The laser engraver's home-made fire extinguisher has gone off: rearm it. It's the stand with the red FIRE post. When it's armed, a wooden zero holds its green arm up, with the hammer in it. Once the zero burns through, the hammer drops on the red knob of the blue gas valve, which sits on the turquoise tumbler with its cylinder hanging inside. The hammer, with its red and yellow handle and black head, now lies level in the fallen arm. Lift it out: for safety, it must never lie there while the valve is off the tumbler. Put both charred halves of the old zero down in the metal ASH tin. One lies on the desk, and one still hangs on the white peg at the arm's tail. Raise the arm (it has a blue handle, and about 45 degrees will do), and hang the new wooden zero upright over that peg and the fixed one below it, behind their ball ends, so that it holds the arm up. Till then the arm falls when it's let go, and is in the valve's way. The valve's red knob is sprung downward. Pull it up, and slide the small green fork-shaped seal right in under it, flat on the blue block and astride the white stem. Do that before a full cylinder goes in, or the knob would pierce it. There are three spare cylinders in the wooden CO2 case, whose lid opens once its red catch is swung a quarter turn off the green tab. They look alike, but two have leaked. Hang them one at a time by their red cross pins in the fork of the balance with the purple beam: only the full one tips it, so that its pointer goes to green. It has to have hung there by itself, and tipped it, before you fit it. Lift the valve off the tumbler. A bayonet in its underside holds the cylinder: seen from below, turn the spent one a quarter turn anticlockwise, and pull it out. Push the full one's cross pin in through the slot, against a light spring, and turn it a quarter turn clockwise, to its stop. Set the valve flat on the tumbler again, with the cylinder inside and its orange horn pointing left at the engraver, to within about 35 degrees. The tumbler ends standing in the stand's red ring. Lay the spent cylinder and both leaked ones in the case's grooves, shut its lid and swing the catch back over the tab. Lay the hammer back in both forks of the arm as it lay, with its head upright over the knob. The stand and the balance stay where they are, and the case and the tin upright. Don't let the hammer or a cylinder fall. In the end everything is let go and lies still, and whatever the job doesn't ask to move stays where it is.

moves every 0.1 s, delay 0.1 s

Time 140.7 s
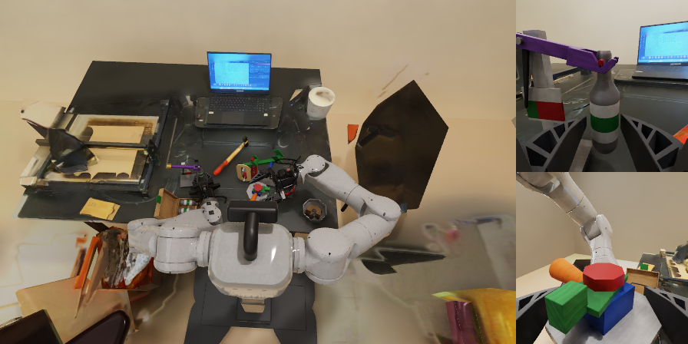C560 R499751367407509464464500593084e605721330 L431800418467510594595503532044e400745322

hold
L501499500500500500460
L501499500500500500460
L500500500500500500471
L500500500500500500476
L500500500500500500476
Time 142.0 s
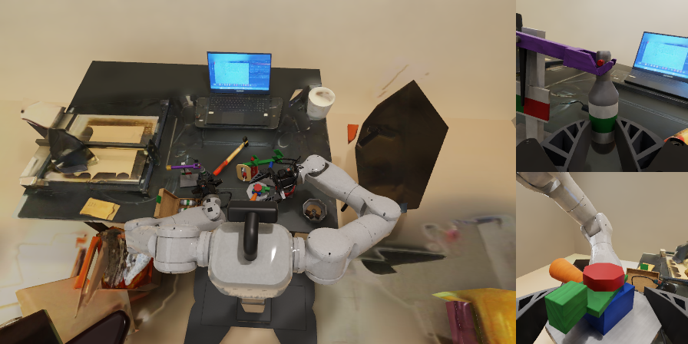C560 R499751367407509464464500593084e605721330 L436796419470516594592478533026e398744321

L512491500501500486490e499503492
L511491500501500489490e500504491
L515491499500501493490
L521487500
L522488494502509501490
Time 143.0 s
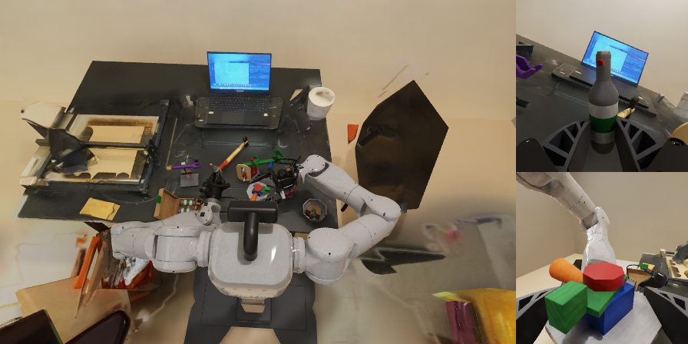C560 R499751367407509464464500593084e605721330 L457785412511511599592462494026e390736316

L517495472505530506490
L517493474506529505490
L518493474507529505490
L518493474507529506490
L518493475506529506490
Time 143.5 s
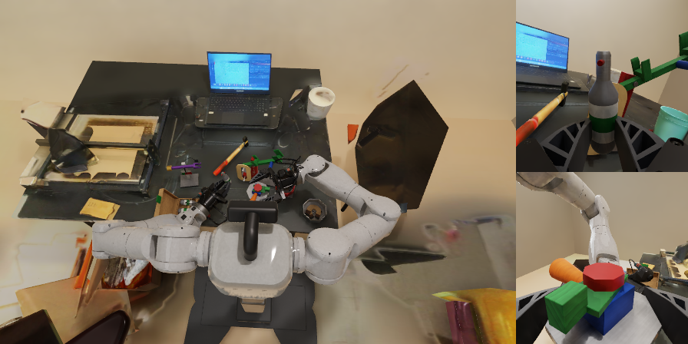C560 R499751367407509464464500593084e605721330 L470782397563504578576474440026e382724313

L518492476507530505490
L519492476507530505490
L519492477507529505490
L521490477508530505490
L522490477508530504490
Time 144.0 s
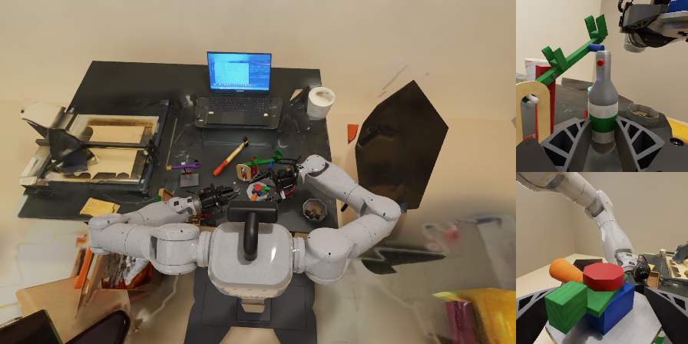C560 R499751367407509464464500593084e605721330 L482779381595505531532488406026e381721317

L522490479507528503490
L522491480506526504490
L527491483506520503490
L532490486505515501490
L532493488502509500490
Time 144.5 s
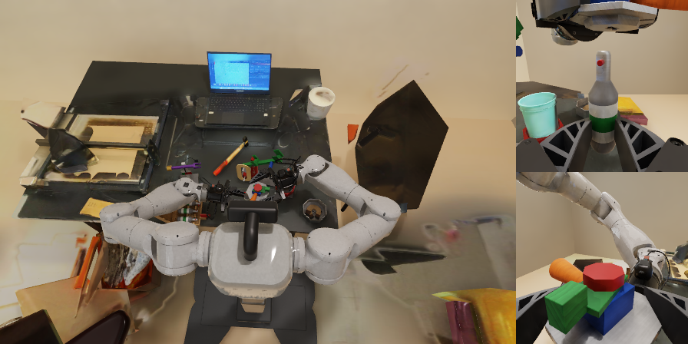C560 R499751367407509464464500593084e605721330 L494775370599512488488498401025e386724326

L530494492501503500490
L518493495e503497508
L508489497e500494505
L502493501
L500497501
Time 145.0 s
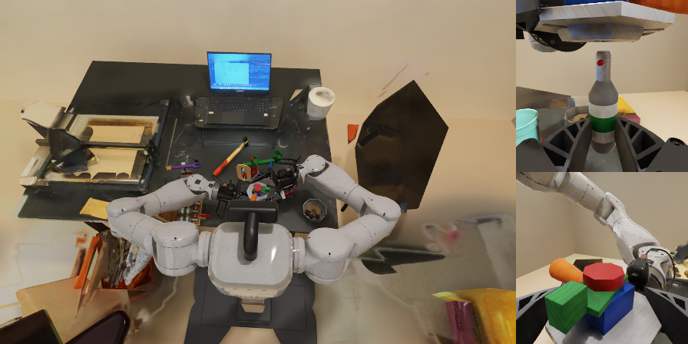C560 R499751367407509464464500593084e605721330 L504772367598512482482500402025e389725331

hold
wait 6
L499498501499501500490
L497496501499502499490
L498494501
L501493500
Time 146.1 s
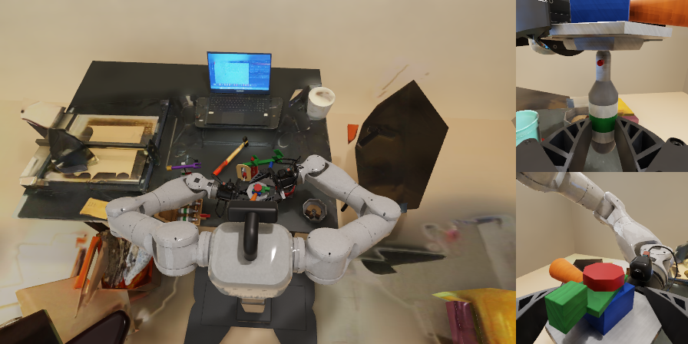C560 R499751367407509464464500593084e605721330 L503770368598512481481499402025e389724331

L501495499
hold
hold
hold
L500498500500500501490
L500495500
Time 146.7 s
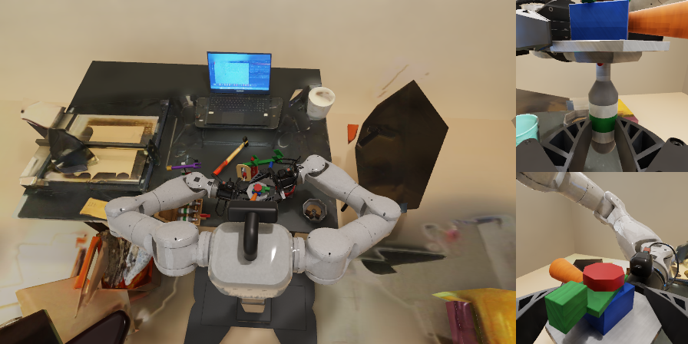C560 R499751367407509464464500593084e605721330 L503769368597511481481499402025e389723331

L500493500500500501490
L500494501
L500495501
L500497501
L500498500
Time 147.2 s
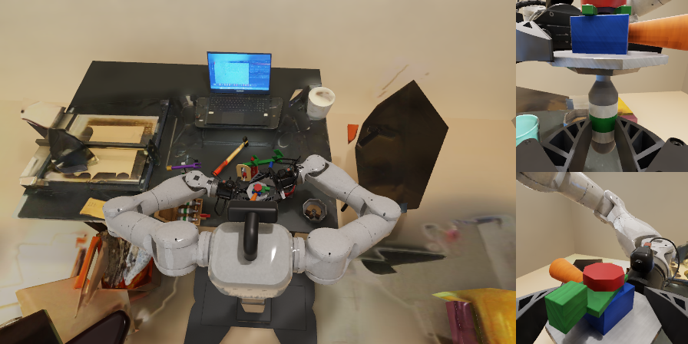C560 R499751367407509464464500593084e605721330 L503767368597513481481498402025e388722331

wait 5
R500501500500502500490 L501499500501497500490
R500501501500505500490 L501499501501494501490
R499501500500507500490 L500499499500490500490
R499500499500507500490 L500499498499487500490
R500501498499509500490 L500500497499483500490
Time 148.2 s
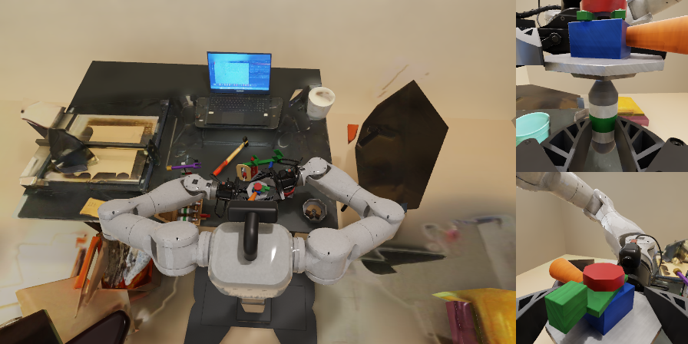C560 R499751368404509472472500596084e607720326 L503766369599514493493499400025e385720327

R500501499499512500490 L500500498500480500490
R499501497500514500490 L500500495500477500490
R499501497500515500490 L500500495499475500490
R500501496499515500490 L500500493499474499490
R500502497499516500490 L500501494499474499490
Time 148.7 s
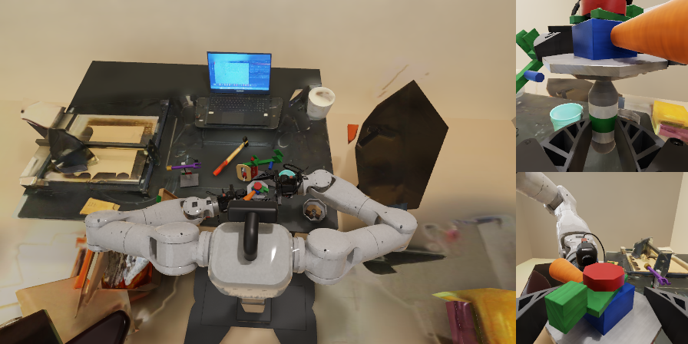C560 R498751370400509498498500600084e613717316 L503766370593514535535501406025e380717317

R501502497499514499490 L501501493498477499490
R501502497499513499490 L502501494499479499490
R501502498500511500490 L502501496499482499490
R501502497499509500490 L503501495499486499490e511521506
R501502499499507500490 L503501496499489499490e510517506
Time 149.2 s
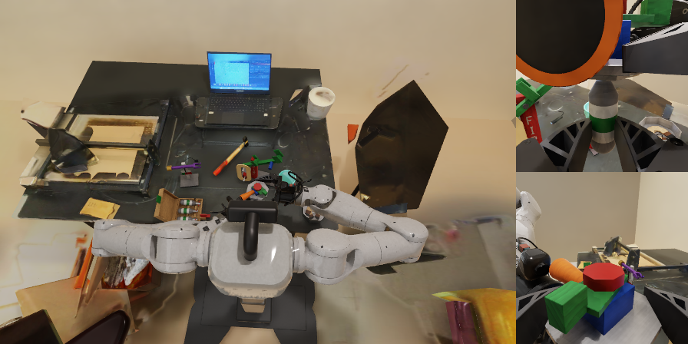C560 R498751370403509522522500598084e617713308 L502766370571513569569500428025e382725314

R501501499500505500490 L503500498500492500490
L502502498500496500490
L502504498
L501505499
L501506499
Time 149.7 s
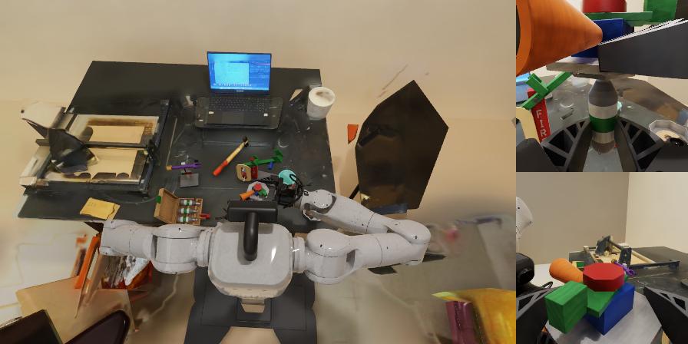C560 R499751370404509528528500596084e617712306 L503767369564513575576500435026e386730316

L501506499
L500505499
L500504499
L500504499
L500503499
L500503499
L500503499
L500503499
L500503499
L500503499
L499503499
L499503499
L500503499
L500502499
L500502499
L499502499500500500517
L500502499500500500517
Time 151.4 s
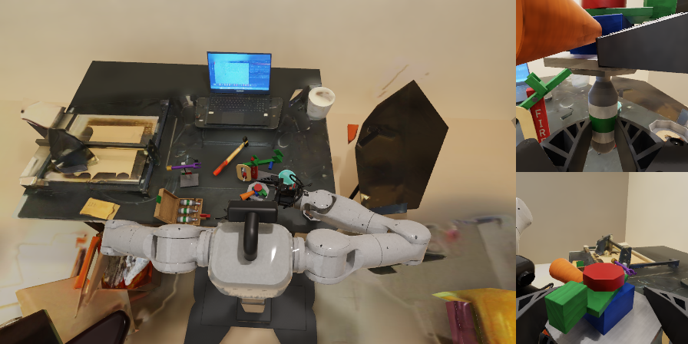C560 R499751369404509528528500596084e617712306 L503768369564513576576500435026e386731316

L500502499499500500513
R502502503 L501498500
R502502503 L501497500
R502502502 L501497500
R502502502 L501497500
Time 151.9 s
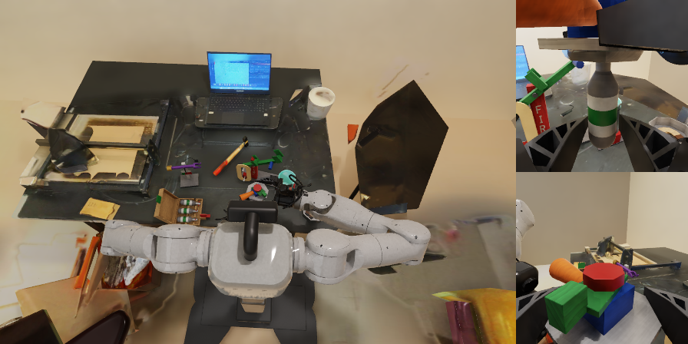C560 R498751369404509527527500596084e617712306 L503769369564514576576500435041e386730315

R502502502 L493496492
R502502502 L485494484
R513500504500502499490 L476498482499501502500
R523499505500504499490 L471499485499502504500
R542499513500507499490 L462501496498505509500
R554499517500509499490 L456503504496508513500
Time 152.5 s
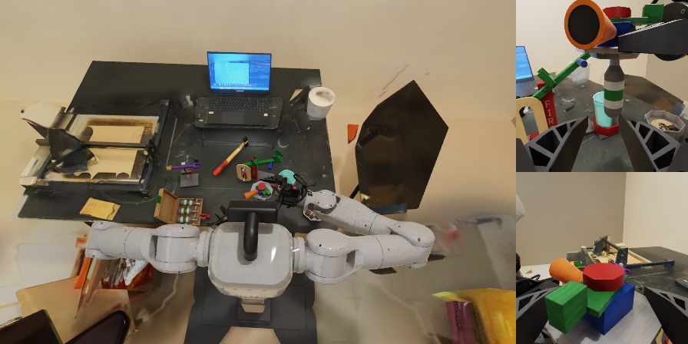C560 R504750370405509530531500595084e618710303 L494768362566517573574501432041e380719309

R558507531500511498490 L450500512497507515500
R554512539500510499490 L449499513498507515500
R545518546500509499490 L446500513498508516500
R537521550500507499490 L443500514497509517500
R528518543501505500490 L447500514498508516500
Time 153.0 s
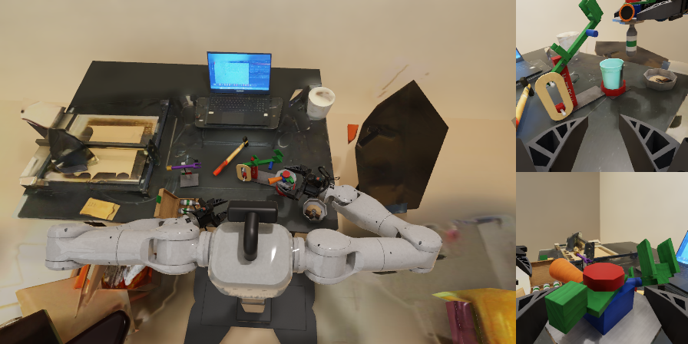C560 R529755389411510545545500589084e619706300 L470770363570542558559510420041e375688296

R523514538501505500490 L453499513499506514500e506477472
R515510525500503499490 L467499509499504510500e504489479
R511506517500502499490 L477496510501502506500
R506503509 L489498505500502503500
R502501504 L496499502
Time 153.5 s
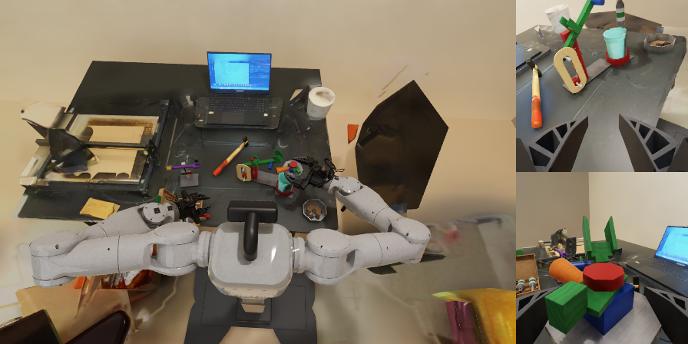C560 R537761403414510550550500586084e617712307 L452771366566556549549517414041e377677286

L500498501
hold
hold
R500509502500504500490 L490499502500502503460
R499519504500507500490 L480500503499504506460
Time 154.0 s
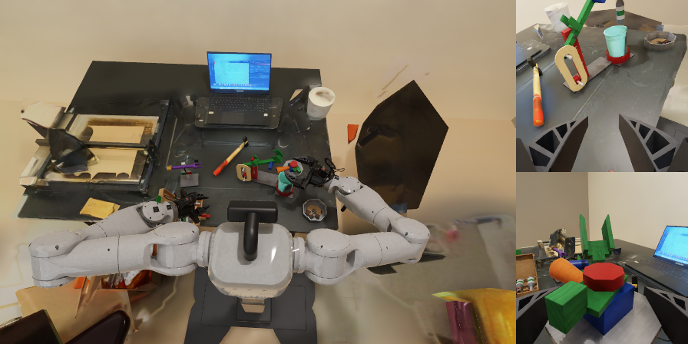C560 R538762404415510552552499586084e617713307 L451771367566558548548517414034e377677286

R494534501499509500490 L462502508498506511474
R493540503499513500490 L450502510496508515494
R493540503499516500490 L441502514496509518500
R492536502499517501490 L439502514496511518500
R491529500499513501490 L438502514496511518500e496512505
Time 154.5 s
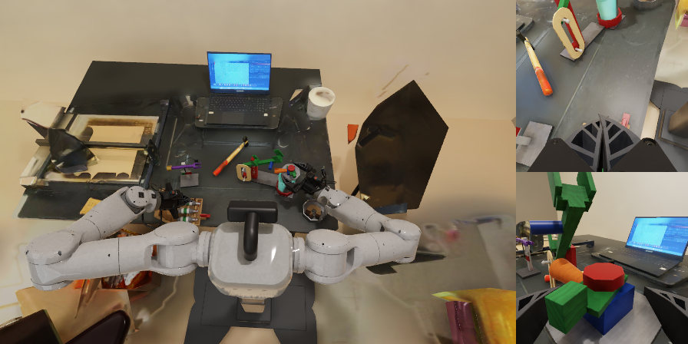C560 R537777408431510571572498570084e614720309 L429773368557576532530518406000e378675285

R492526499499510501490 L440503514496511518500e495516508
R495519500500505500490 L445500516497510517500
R497516498 L447501514496510516500
R500508499 L458502511497508512500
R500504498 L469502509498506509500
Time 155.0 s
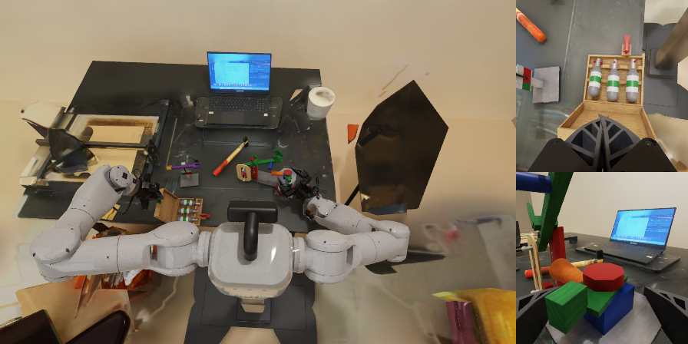C560 R535787409440510579580499561084e611726311 L398774373534593515506514401000e376681290

R499502497 L477502505498505507500
R499502498 L482501505498504506500
R499502498 L491501502499502503500
R500502498
R500502498
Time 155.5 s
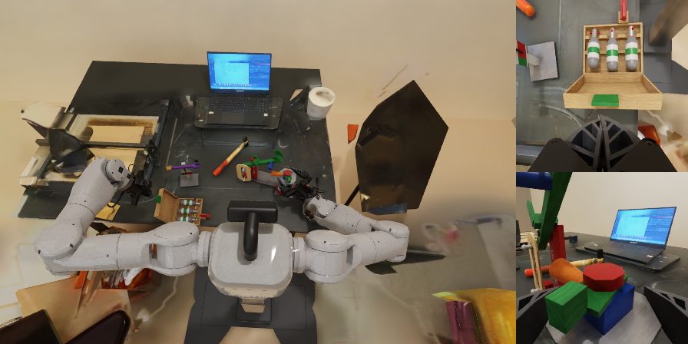C560 R535787409440510579579499561084e611727311 L388775374526596510499511401000e375684293

R499502498
R500502498
R500502498
R500502498
R500502498
R500502498
R500501499
R500501499
hold
R500501499500500500514
R500501499500500500506
R500501499500500500505
R500502500
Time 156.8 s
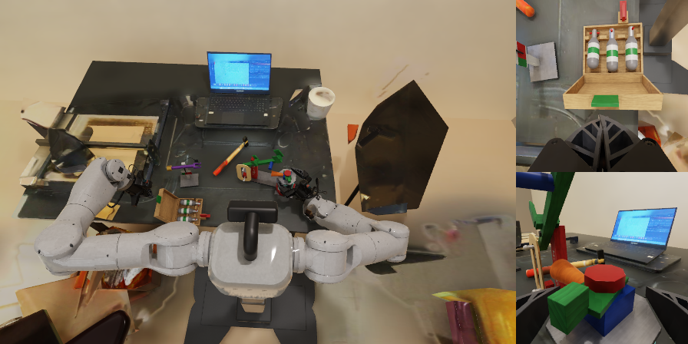C560 R535787408439509579579499561088e611726311 L388775374526596510499511401000e375684294

R500502500
R500502499
R506501491 L501510500
R512500483 L501520500
R519501473 L504522499
R522500468 L506518499
R515500467498500499500 L516506499
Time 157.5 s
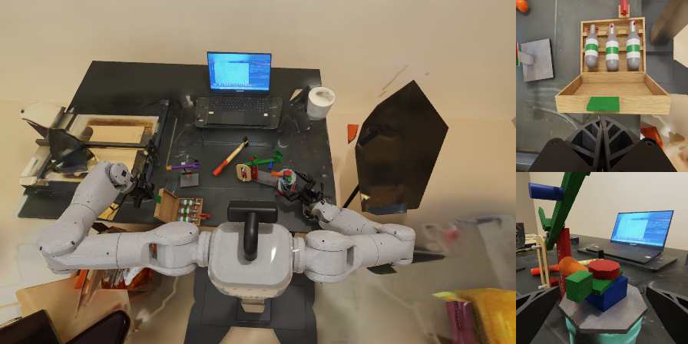C560 R540786401439508579579499561088e614723307 L389781374526596510499511401000e375685295

R505500468498499499500 L526496499
R487499464497497499500 L535491500
R476499460496496498500 L538490500499500500500
R464499465496494499500 L536494499
R459502472497492499500 L534499500499501499500
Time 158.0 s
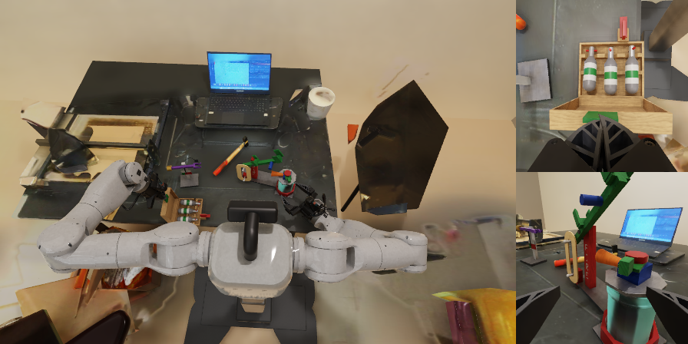C560 R536785384436513576576499565088e617717301 L403780374525596509500509400000e375686296

R449504486497490499500 L528502500
R442507497497489498500 L524503501498501500500
R437505504499488499500 L528508501
R436505507499488499500 L537512500498501501500
R437508511498488498500 L534513499
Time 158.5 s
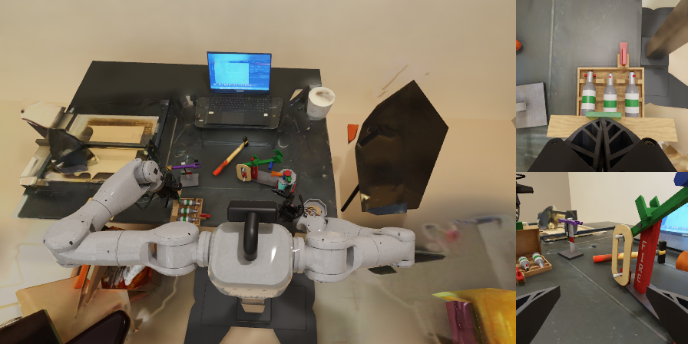C560 R509788378424519562563500578088e612726307 L417782374524597506500506400000e374692300

R438508515499488499500 L528512499499501501500
R440510519499489499500 L521515500499500503500
R441513521499490499500 L523518499498501504500
R442513524500490499500e457519543 L525525498497501505500
R443515526500490499500e453515543 L528531498498501505500
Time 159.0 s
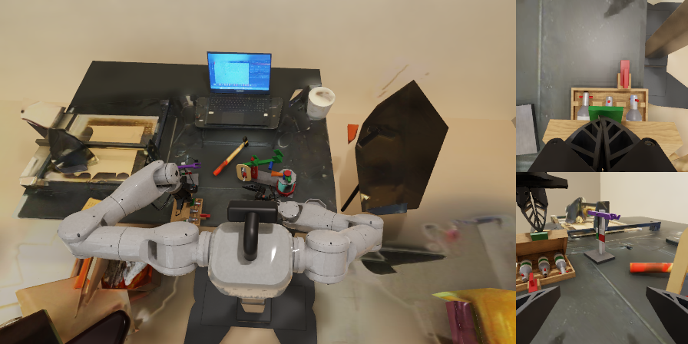C560 R478794385413522544545500589088e596740324 L428791374518598503500503400000e375701309

R446515526500490498500 L525533498498501504500
R448516524499491498500 L520533498498501504500e512520524
R456513521499493499500 L513528499499500504500e510513519
R464510518500494499500 L509520502500501503500
R476507513500496499500 L505516503501500502500
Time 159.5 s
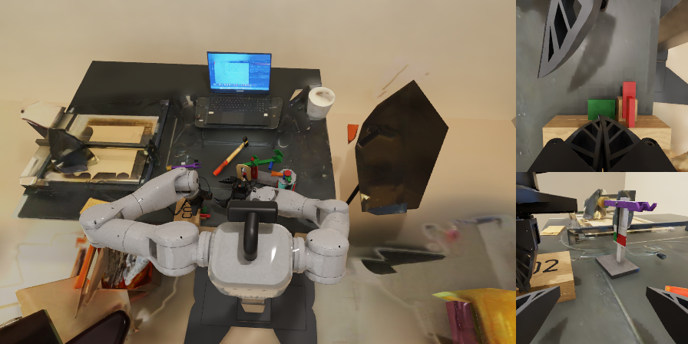C560 R452801395407524529530500595088e572745339 L437806373509600500499500400000e380713320

R484505509 L503515501500500502500
R493503505 L502509499
R498501502 L502503500
hold
hold
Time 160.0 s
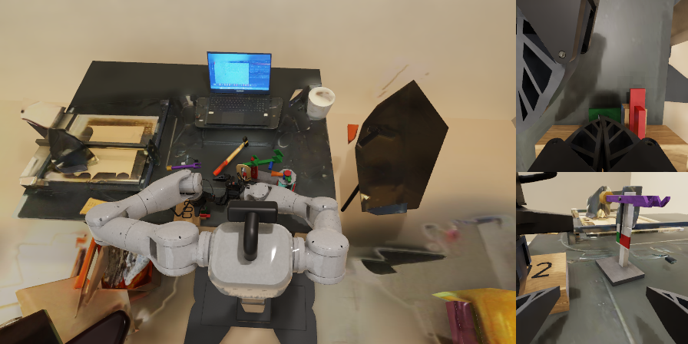C560 R446802398407524527527500596088e564746342 L438811374507600500499500400000e381715322

L501491500500500501517
L500483500500500501517
L500482499501500498512
L498485496501499496500
L498492487500500493500
L497497480500500490500
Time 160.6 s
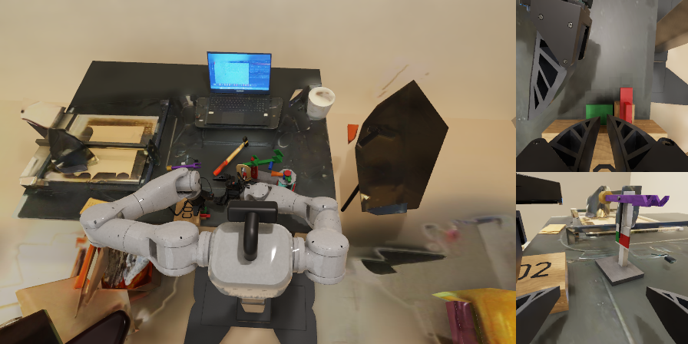C560 R446803398407524527528500596088e563746342 L439804372512599500499500400017e379712319

R488501499500495500500 L495502483499499493500
R476503499500491500500 L494505489499499497500
R470502500501490500500 L498507496
R471504499500491500500 L498508498
R482507500500495500500 L499508499
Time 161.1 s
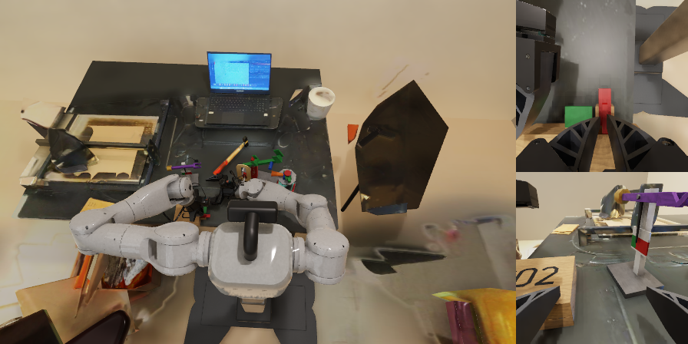C560 R437803397404524515515500599088e553746345 L438806366521598500499500400017e377707313

R492510500 L501509499
R499509500 L501506500
R499505497 L501502500
R500502498
R500502498
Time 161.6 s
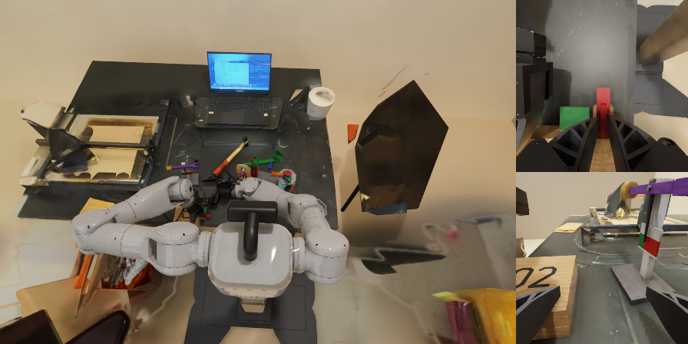C560 R434806398404524513513500599088e545746345 L438808366520598500499500400017e377708313

R500502498
R500502498
R500502498
R500501498
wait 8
L500500500500500500484
L500500500500500500484
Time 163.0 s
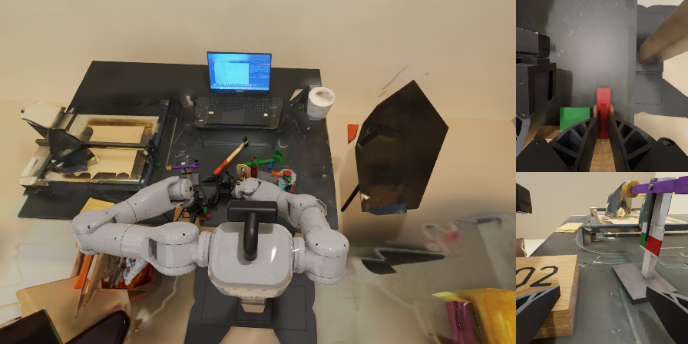C560 R434806397404524512513500599088e545746345 L438808366521598500499500400011e377708313

L500500500500500500495
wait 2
L500500500500495500496
R500501500 L500500500500490500496
L499500499500481500496
L499500499500474500496
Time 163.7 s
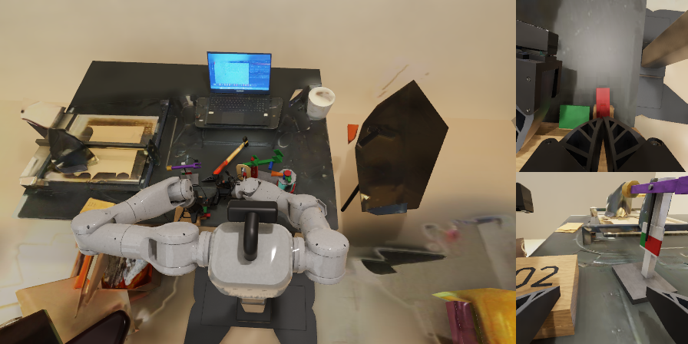C560 R434806397404524512513500599088e545746345 L438808366521598502511500401006e377708313

L499500498500475500496
L499500498500477500496
L499500498500479500496
L499500498499481500496
L499500498499482500496
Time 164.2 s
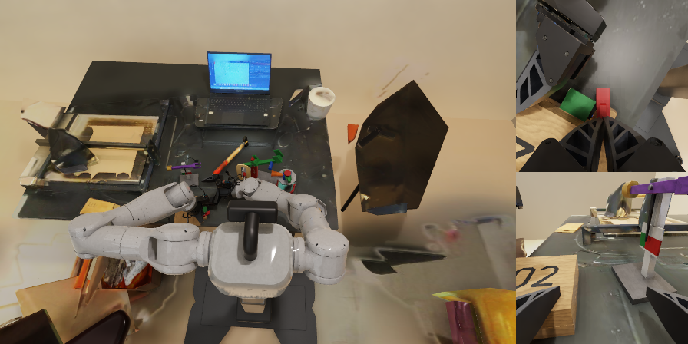C560 R434806397404524512513500599088e545746345 L438808366518598511552500415006e376707310

L499500498500482500496
L499500498500483501496
L499500498500483500496
L500500499500482500496
L500500499499481500496e501498504
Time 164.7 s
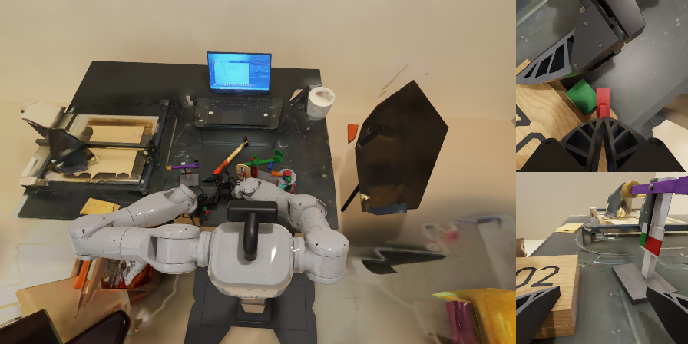C560 R434806397404524512513500599088e545746345 L438808366513598517578500437006e376708309

L500500499500480500496e501499505
L500499501500478500496
L500500499500475500496
L501500499500473500496
L500500499500477500496
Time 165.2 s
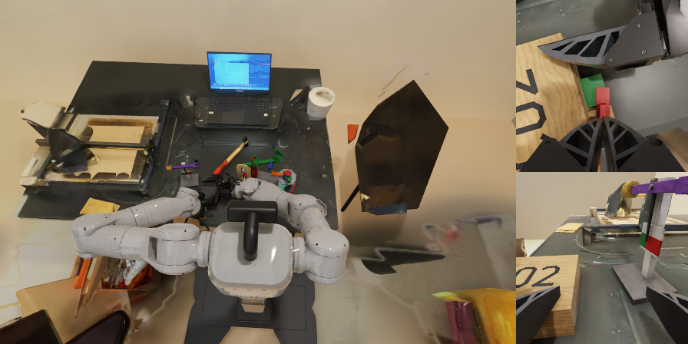C560 R434806397404524512513500599088e545746345 L438808366505598521597500476006e377709311

L500500499500482500496
L500500499500488500496
L500500500500492500496
L500500500499496500496
hold
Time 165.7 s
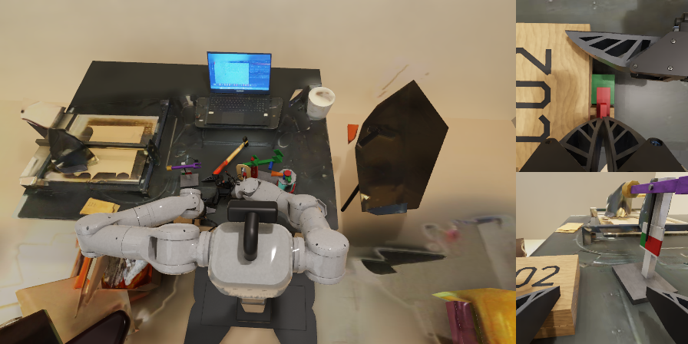C560 R434806397404524512513500599088e545746345 L438808366500598521600500501006e377712312

hold
hold
hold
L500500500500500500514
L500500500500500500511
L500500500500500500507
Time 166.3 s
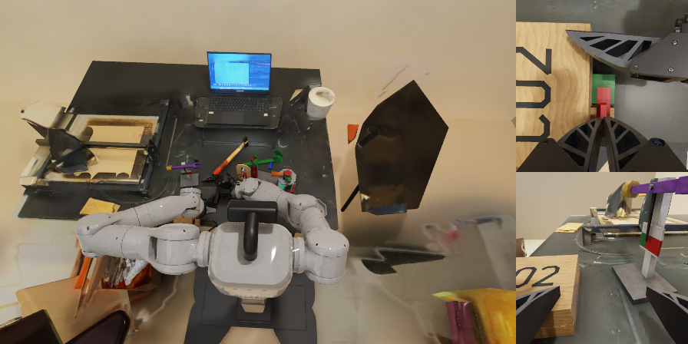C560 R434806397404524512513500599088e546746345 L438808366500598521600500502012e378712312

hold
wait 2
R507494499 L500491499
R515488498 L500482500
R516484499 L500478506502501501500
R511483500 L501477511503503501500
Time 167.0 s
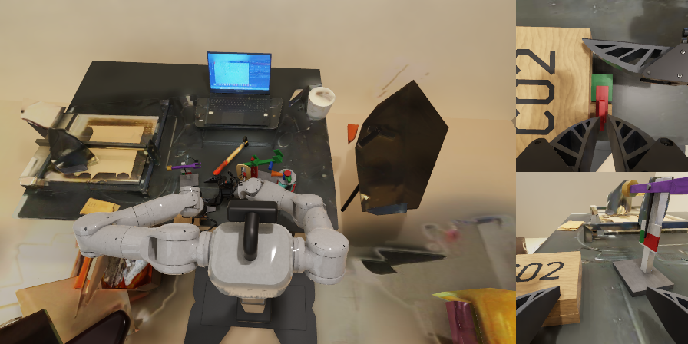C560 R438805396404526512513501599088e551745345 L438804366500598521600500502016e377711312

R504487500 L505473524506507502500
R500491502 L506469537509509503500
R498493503 L511463546510512503500
R498493503 L512460551511513504500
R498493503 L514458554512513503500
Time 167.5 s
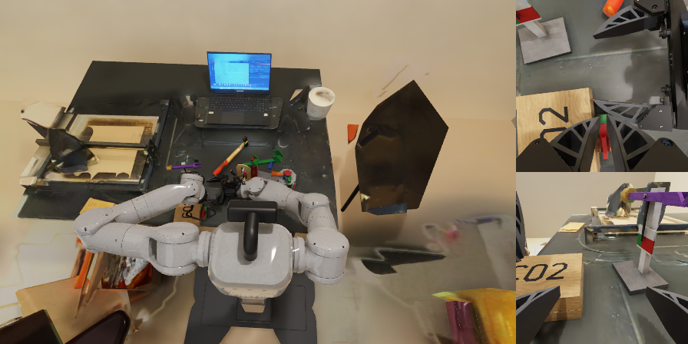C560 R441803396404526512513501599088e556745345 L440789382498595532599507486016e378711316

R498493503 L514459553512513503500e508498522
R498493503 L516464556512513502500e510497525
R498493503 L518467559511514502500
R498495502 L523479559509514500500
R498497500 L527490559508514498500
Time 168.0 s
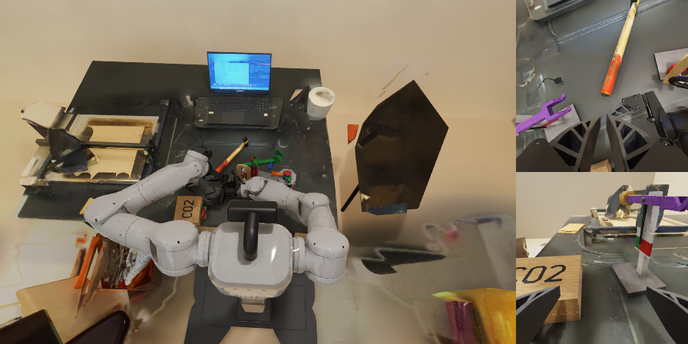C560 R440802396404525512513500599088e556744345 L447772410504587549591517463016e383712328

R498497500 L529507555504512496500e521500532
R498498500 L531517552502511495500e524494535
R499498500 L529524549501510495500
R499498500 L531532545499508494500
R499498500 L530539538497507494500
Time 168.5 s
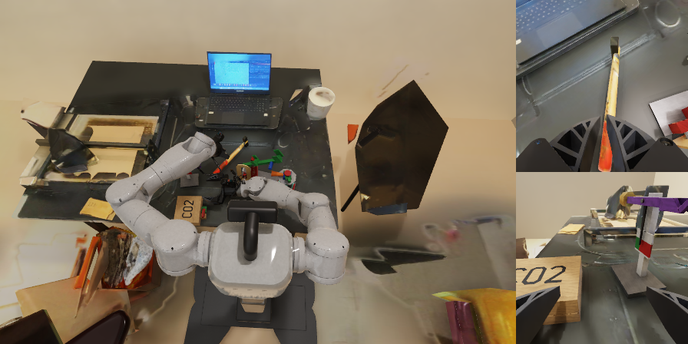C560 R440802396404525512513500599088e555744345 L461779438522582552583512446016e395714344

R499498500 L530540536497507494500e541500532
R499498500 L524533530498506495500e538498527
R499498500 L518526525498505498500
R499498500 L513517517499503498500
L510513511499502499500
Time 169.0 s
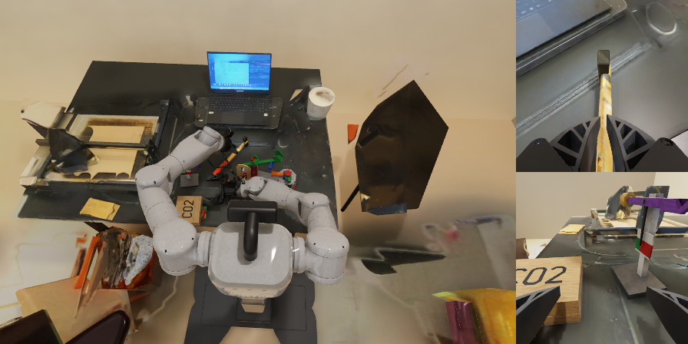C560 R440802396404525512513500599088e555744345 L473795454536582546577502437016e412716357

L505508505
L502503501
hold
hold
hold
L500501499500500500526
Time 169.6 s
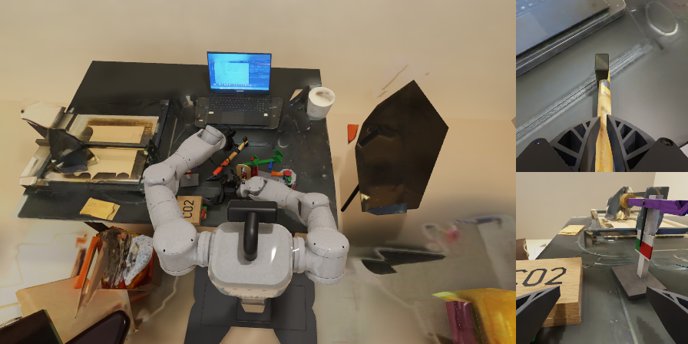C560 R440801396404524512513500599088e555744345 L475797456537582545577501436016e417717360

L500501500500500500526
L499501500500500500515
hold
hold
hold
